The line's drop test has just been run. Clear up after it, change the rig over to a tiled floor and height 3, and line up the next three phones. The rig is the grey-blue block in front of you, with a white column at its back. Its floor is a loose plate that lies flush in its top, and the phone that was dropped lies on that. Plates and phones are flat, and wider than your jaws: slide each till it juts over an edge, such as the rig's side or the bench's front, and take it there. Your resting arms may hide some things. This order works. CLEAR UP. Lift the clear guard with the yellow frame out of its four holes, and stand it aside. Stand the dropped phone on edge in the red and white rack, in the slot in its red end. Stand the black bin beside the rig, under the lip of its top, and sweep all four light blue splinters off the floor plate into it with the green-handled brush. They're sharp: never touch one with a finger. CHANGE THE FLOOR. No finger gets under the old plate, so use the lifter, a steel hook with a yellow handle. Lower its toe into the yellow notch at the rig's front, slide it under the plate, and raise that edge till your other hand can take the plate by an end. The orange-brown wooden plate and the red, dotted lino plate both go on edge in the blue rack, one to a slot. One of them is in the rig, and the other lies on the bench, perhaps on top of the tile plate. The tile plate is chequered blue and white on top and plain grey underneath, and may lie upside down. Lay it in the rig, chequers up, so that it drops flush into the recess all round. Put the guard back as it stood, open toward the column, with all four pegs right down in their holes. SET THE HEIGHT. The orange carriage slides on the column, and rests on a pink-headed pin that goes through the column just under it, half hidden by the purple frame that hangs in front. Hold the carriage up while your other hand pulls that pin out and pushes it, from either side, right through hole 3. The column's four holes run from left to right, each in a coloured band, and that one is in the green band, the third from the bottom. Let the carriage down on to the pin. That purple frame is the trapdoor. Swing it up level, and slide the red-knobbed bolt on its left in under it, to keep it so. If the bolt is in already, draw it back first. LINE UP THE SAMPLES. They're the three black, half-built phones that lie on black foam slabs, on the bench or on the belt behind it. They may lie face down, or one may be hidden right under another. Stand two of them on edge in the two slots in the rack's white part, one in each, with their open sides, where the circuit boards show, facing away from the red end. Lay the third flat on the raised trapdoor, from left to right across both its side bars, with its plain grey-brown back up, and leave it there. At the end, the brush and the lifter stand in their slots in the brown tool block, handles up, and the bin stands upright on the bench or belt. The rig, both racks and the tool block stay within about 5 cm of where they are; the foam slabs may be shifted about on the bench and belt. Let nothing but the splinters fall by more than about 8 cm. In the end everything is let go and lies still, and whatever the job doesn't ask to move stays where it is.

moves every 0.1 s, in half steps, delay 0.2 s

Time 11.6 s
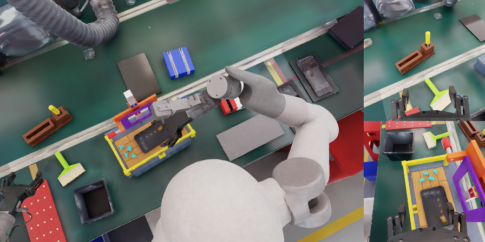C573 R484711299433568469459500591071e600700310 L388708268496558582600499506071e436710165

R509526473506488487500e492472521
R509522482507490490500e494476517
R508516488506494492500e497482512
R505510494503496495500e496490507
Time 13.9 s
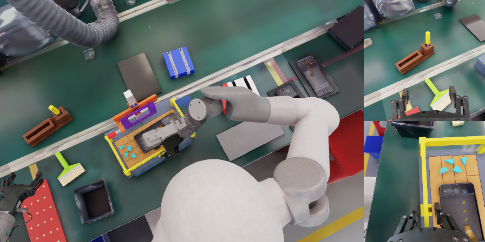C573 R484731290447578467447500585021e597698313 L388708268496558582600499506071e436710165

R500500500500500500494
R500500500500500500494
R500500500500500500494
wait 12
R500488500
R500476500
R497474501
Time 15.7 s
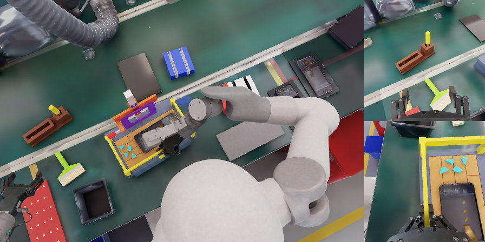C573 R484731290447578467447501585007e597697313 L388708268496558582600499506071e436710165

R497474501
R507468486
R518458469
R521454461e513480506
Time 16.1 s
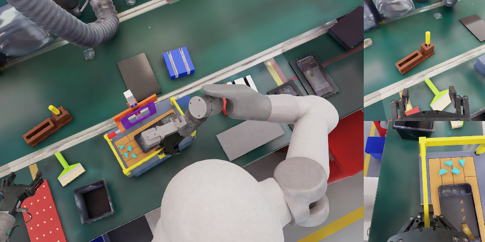C573 R484727290447578466448501585007e596696314 L388708268496558582600499506071e436710165

R522456464e513478506
R512474484
R504488497
R499496502
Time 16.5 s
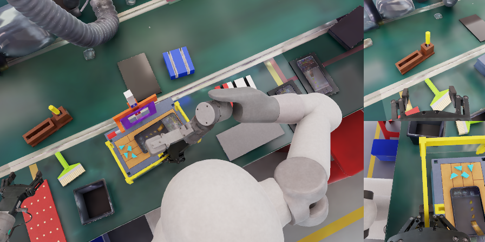C573 R488719282447578466447501585007e598694315 L388708268496558582600499506071e436710165

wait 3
R504500506e508496497
R516502517496500500494e527486495
R535506533492498498494e550470489
R555508551491498496494e570456480
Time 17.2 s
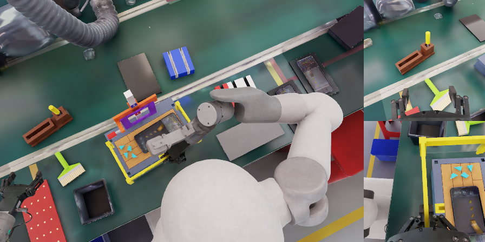C573 R489718283447577466447501585007e600692315 L388708268496558582600499506071e436710165

R571506564491498496494e581444471
R588500570490500497494e588434461
R600492573492500498494e587430449
R608486570496500500494e579430443
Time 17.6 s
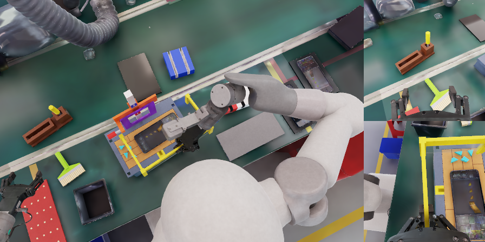C573 R501719292449575458444508582007e613683310 L388708268496558582600499506071e436710165

R606482561e567434439
R598482550498502499494e554442444
R578484536e537454456
R549490524500500500494e520472472
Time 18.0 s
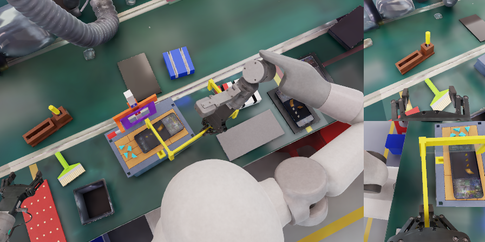C573 R522715304449574455443510581007e627670300 L388708268496558582600499506071e436710165

R522496511e508490488
R505498503
hold
hold
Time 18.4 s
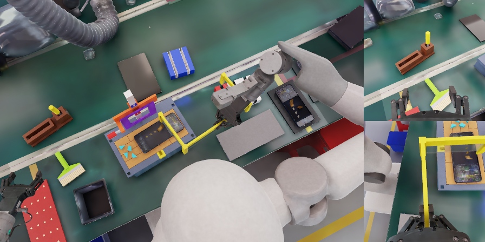C573 R530713308449574455442510581007e632665294 L388708268496558582600499506071e436710165

hold
R500504509500504500494e500500500
R497506538502512501494e497504505
R493512579504522502494e493510510
R494518617505532504494e488516516
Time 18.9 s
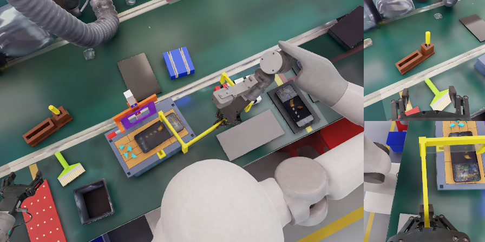C573 R530713310448574456444509582007e632665295 L388708268496558582600499506071e436710165

R501526645505538504494e486520520
R514534667505546503494e482522523
R528542676504550502494e481526522
R547550678504552500494e479528521
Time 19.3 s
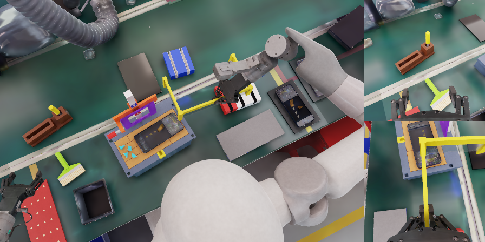C573 R530717335438573473465505594007e630668297 L388708268496558582600499506071e436710165

R563558673504552497494e479528521
R576564659503550495494e479526521
R583566636501548494494e479526516
R583564612501542494494e482524514
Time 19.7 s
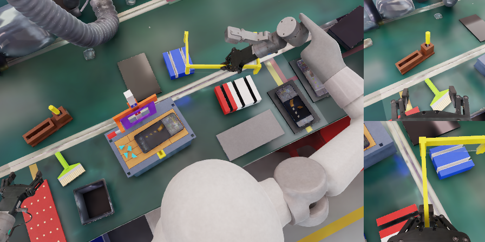C573 R540728371433574499501502600007e626674301 L388708268496558582600499506071e436710165

R578558587501534494494e484520510
R561546561500526496494e487516509
R535528533499516497494e493510505
R514510513e496504503
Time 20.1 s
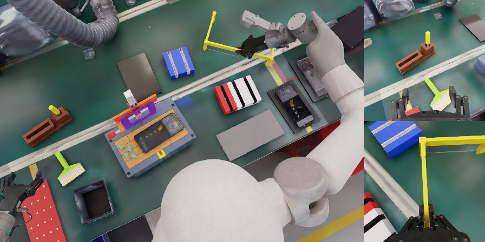C573 R557740392439577518529500596007e622678304 L388708268496558582600499506071e436710165

hold
hold
hold
hold
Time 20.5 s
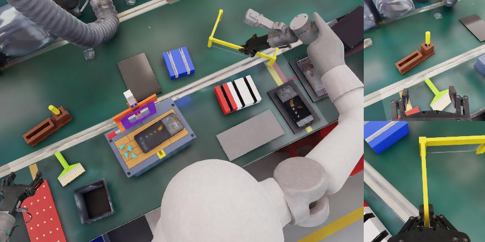C573 R560742395441578521533500594007e621679304 L388708268496558582600499506071e436710165

R499510502e496504503
R499530502e494512504
R498538499e492514503
R500526496e496508500
R501508498
hold
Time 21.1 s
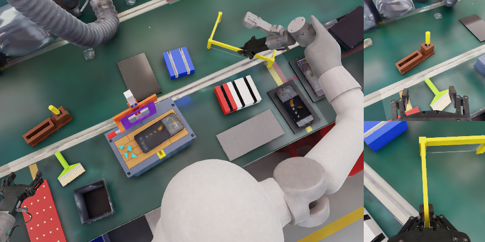C573 R559747395441578521534500594007e621681305 L388708268496558582600499506071e436710165

hold
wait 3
R501502498500498500524
R501502498500500500524
R500502500500500500520
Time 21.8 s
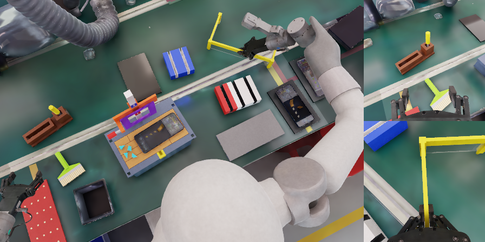C573 R559747395441578521533500594008e620681305 L388708268496558582600499506071e436710165

hold
hold
hold
hold
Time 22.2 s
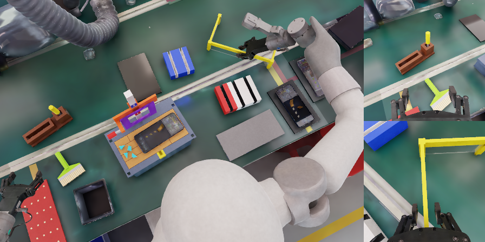C573 R560747395441578521533500594030e621680305 L388708268496558582600499506071e436710165

R505462498
R513424495
R502414468507490499500
R485428435512478499500
R479442414512470497500
R482444413515470496500
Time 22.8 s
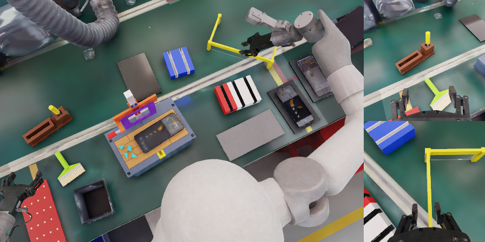C573 R559735390440577519528498596030e625675301 L388708268496558582600499506071e436710165

R480444413514472498500
R483444412512472497500
R482444413512472497500
R480442413512472497500
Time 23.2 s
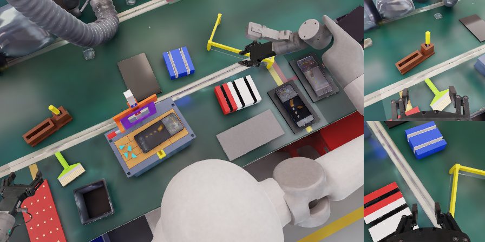C573 R555723373437576514507488599030e633664292 L388708268496558582600499506071e436710165

R490466448508484497500
R498488486503494499500
hold
hold
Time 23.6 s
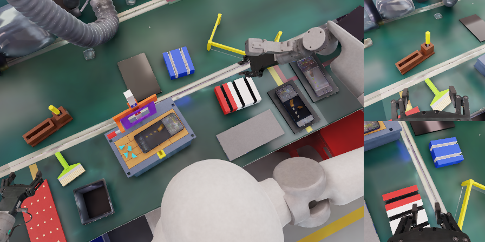C573 R552714360437577510492481598030e637655285 L388708268496558582600499506071e436710165

hold
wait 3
R490502497502496501500e498504504
R466514488506486501500e495518515
R433528474510470503500e486538533
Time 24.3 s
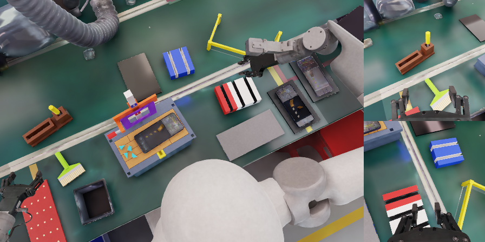C573 R552714360436577509492481598030e636656286 L388708268496558582600499506071e436710165

R396538454513452504500e475554552
R368538438520438505500e459562567
R348538419525426503500e444564577
R341534402531418504500e426558584
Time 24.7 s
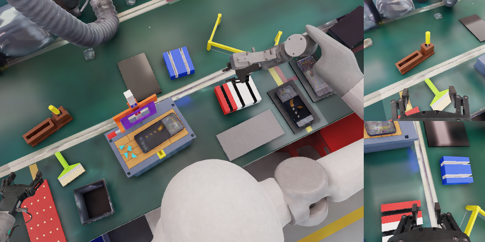C573 R537720354434575500467472590030e632664293 L388708268496558582600499506071e436710165

R341526389538410503500e411546588
R355520383542408500500e399532584
R373516382546408498500e391516578
R396516394548412497500e389500568
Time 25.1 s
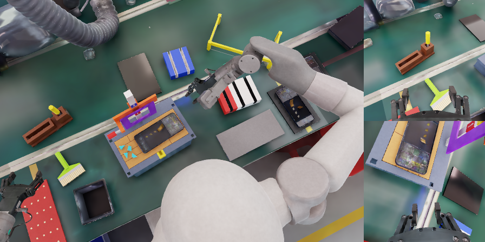C573 R506728335440578481425453547030e617674309 L388708268496558582600499506071e436710165

R420514408545422495500e398488555
R442512427540434495500e411484541
R461508448533450496500e431484527
R479506470520470496500e459488516
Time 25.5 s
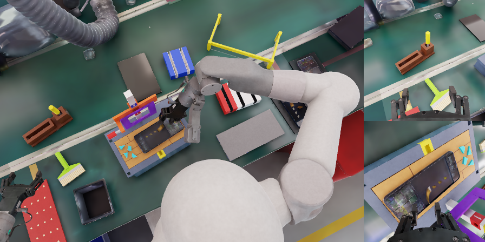C573 R487731315455587477415451481030e597675322 L388708268496558582600499506071e436710165

R491502487507488499500e481494506
hold
hold
hold
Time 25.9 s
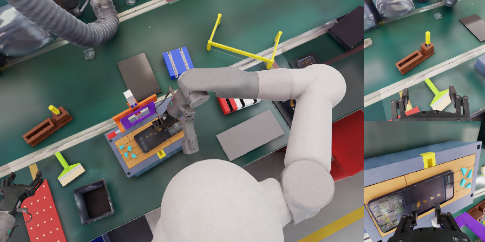C573 R483732310461590480420456460030e589673325 L388708268496558582600499506071e436710165

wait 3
R502504501500500500494
R502506501500500500494
R503508499
R503510499e499484502
R503512499e498480504
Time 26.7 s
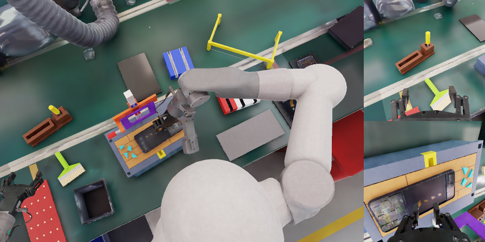C573 R483733310460590481420456460025e589673325 L388708268496558582600499506071e436710165

R503508504
R502508501
R499510502
R500510500
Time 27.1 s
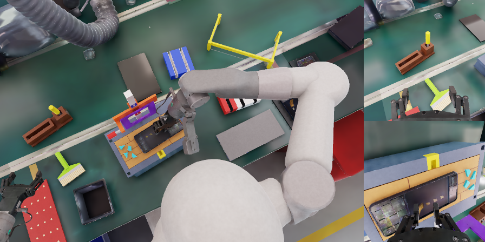C573 R483734310461590480420456459025e590671325 L388708268496558582600499506071e436710165

R501512498
R501510498e496490503
R501510498e496488503
R501508503
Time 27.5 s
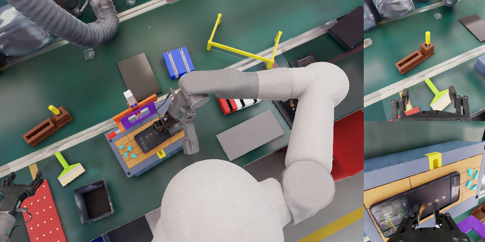C573 R483736310460590481420456459025e590671325 L388708268496558582600499506071e436710165

R500510500
R500510500
R500510500
R500500500
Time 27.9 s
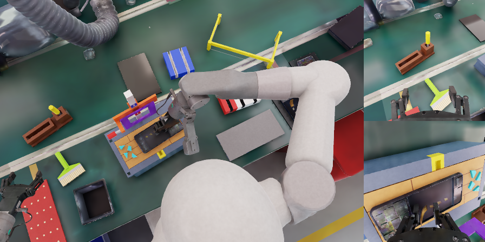C573 R483737310460590481420456459025e590670325 L388708268496558582600499506071e436710165

hold
R500500500
hold
R504500502
R509500504
R518500509
R524500514
R527500518
R527500518
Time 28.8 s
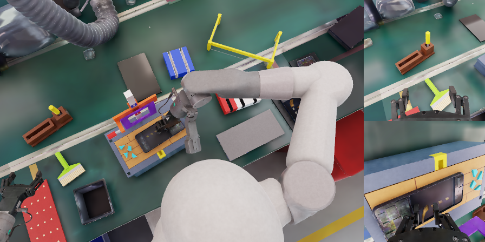C573 R485737311460590480420456460024e591669325 L388708268496558582600499506071e436710165

R522502513
R522502515
R525502517
R529502518
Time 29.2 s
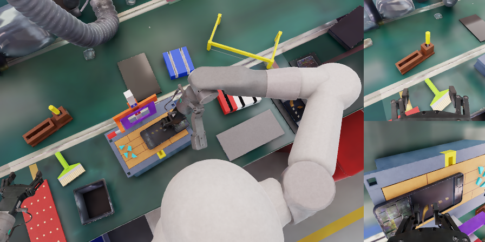C573 R490737314460590480420456460023e596669323 L388708268496558582600499506071e436710165

R529502518
R523504516
R516504512
R514504509
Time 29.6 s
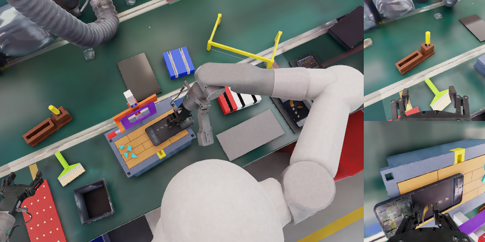C573 R495737317460590480420456460023e600668322 L388708268496558582600499506071e436710165

R510482507
R506464505
R506462505497500514500
R514472507493502528500
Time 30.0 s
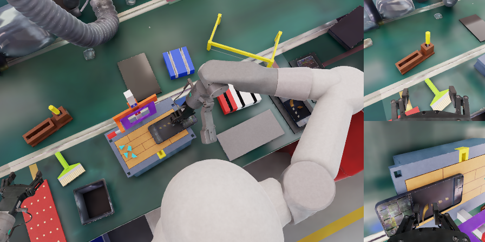C573 R497735318461590480419456460023e603668320 L388708268496558582600499506071e436710165

R527484509491504531500
R526486506491504533500
R526488506489504532500
R528488507490504531500
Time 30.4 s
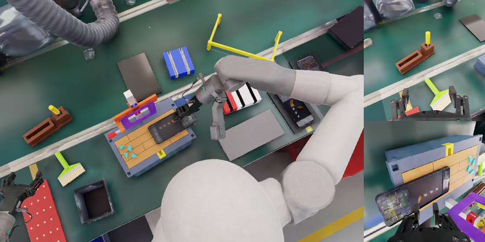C573 R499729320444580477430440463023e613667314 L388708268496558582600499506071e436710165

R528488507490504531500
R528488507489504532500
R528490507490504531500
R529490510490504531500
